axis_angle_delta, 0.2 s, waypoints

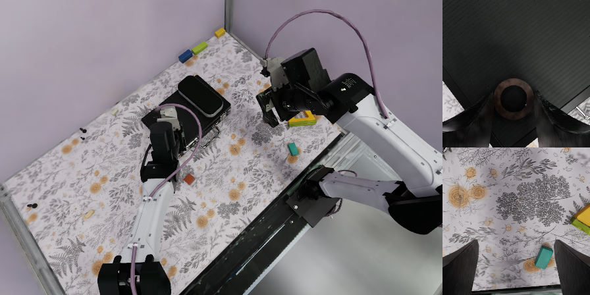R 269 -329 200, 54 -4 -84, -10 -100 -1, 71. L 461 -60 83, 66 -44 -60, -57 -82 -2, 37. Camera 152 -10 765, 24 -20 -95, -66 -75 0

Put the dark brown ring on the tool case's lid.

right position: 0.0 0.0 0.2; rotation: -0.91 -0.42 0.07 0.7; gripper: 7.0
left position: 0.9 -1.1 -0.2; rotation: -0.79 -0.61 0.08 2.8; gripper: 3.1
